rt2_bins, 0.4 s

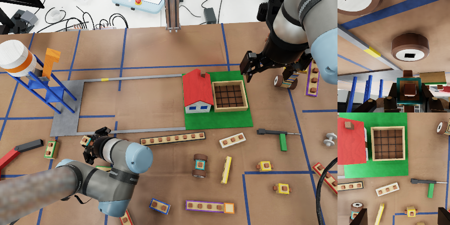R 502 -246 335, 2 -4 -100, 1 -100 4, 87. L 422 319 67, 33 74 -58, -92 39 -2, 32. Camera 192 -19 828, 41 5 -91, 0 -100 -5

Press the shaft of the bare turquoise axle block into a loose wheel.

0 128 128 128 128 128 128 0 129 129 129 129 130 127 254
